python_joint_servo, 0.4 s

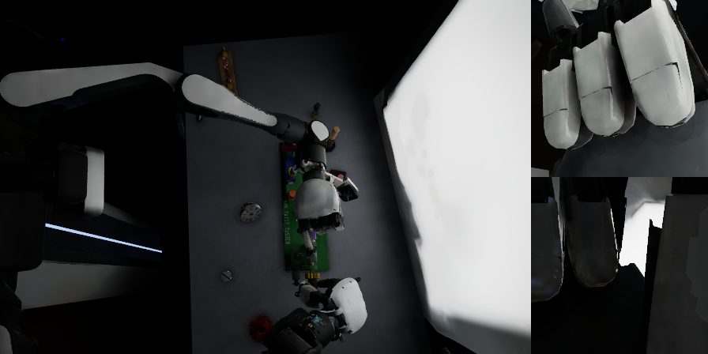R joints -20 -59 68 -28 -19 -5, 465 -173 117, -26 65 -72, -95 -6 29, 17, tips 33 93 68, 35 49 73, 22 72 5, 35 72 -11, 50 70 -24. L joints 27 -111 137 61 -92 19, 480 -70 146, -43 -53 -73, -14 -76 64, 91, tips 28 -132 75, 33 -13 79, 19 -71 12, 34 -70 -2, 41 -78 -26. Camera 358 -130 866, 3 29 -96, 99 -11 0
right.servo_j([-0.351, -1.038, 1.188, -0.481, -0.325, -0.087])
right.gripper.move(0.017)
right.move_thumb(0.033, 0.093, 0.068)
right.move_index(0.035, 0.049, 0.073)
right.move_middle(0.022, 0.072, 0.005)
right.move_ring(0.035, 0.072, -0.011)
right.move_little(0.050, 0.070, -0.024)
left.servo_j([0.468, -1.931, 2.391, 1.059, -1.597, 0.340])
left.gripper.move(0.091)
left.move_thumb(0.028, -0.132, 0.075)
left.move_index(0.033, -0.013, 0.079)
left.move_middle(0.019, -0.071, 0.012)
left.move_ring(0.034, -0.070, -0.002)
left.move_little(0.041, -0.078, -0.026)

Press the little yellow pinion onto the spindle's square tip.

right.servo_j([-0.321, -1.064, 1.248, -0.249, -0.379, -0.302])
right.gripper.move(0.000)
right.move_thumb(0.034, 0.094, 0.068)
left.servo_j([0.468, -1.919, 2.359, 1.054, -1.560, 0.363])
left.gripper.move(0.094)
left.move_thumb(0.028, -0.131, 0.075)
left.move_index(0.034, -0.014, 0.079)
